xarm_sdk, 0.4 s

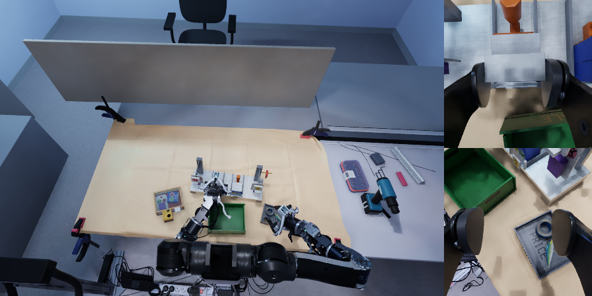R 244 -213 164, 56 64 -53, 75 -67 -1, 69. L 399 46 93, 70 -7 -71, -10 -100 0, 52. Camera -143 1 1255, 55 2 -83, 5 -100 1
right.set_servo_cartesian([244.2, -212.9, 164.1, -179.0, -58.1, 47.4])
right.set_gripper_position(658)
left.set_servo_cartesian([399.2, 46.0, 92.6, 179.8, -44.7, -5.5])
left.set_gripper_position(491)

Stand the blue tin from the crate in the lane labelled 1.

right.set_servo_cartesian([244.1, -212.8, 164.0, -179.0, -58.1, 47.4])
right.set_gripper_position(664)
left.set_servo_cartesian([398.3, 48.0, 75.9, 180.6, -45.0, -5.7])
left.set_gripper_position(386)
